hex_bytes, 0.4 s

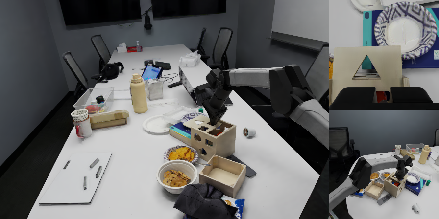R 179 489 849, -33 88 35, 77 4 63, 0. Camera 618, -3 42 91, 100 8 0

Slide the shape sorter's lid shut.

7F07FD7717E07D8807FFF
